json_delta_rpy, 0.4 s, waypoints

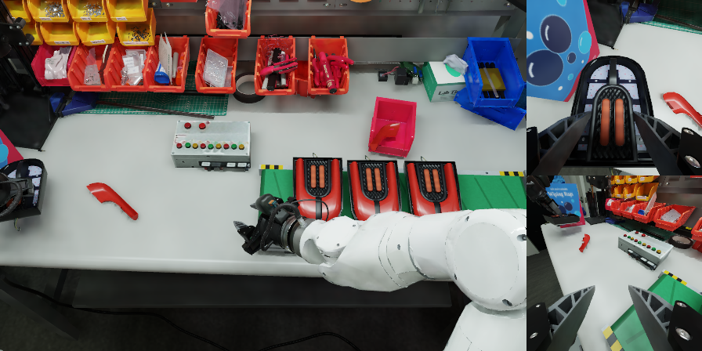R 465 45 107, 57 63 -53, 74 -67 0, 50. L 542 573 103, 44 7 -89, 16 -99 0, 60. Camera -9 -12 965, 56 2 -83, -2 -100 -4

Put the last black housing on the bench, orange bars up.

{"right": {"position": {"x": 0.1, "y": -0.1, "z": -0.1}, "rotation": {"roll": -0.1, "pitch": 0.0, "yaw": 0.1}}, "left": {"position": {"x": 43.2, "y": -45.0, "z": 24.6}, "rotation": {"roll": 3.2, "pitch": -4.7, "yaw": -11.0}, "grip": 0.55}}
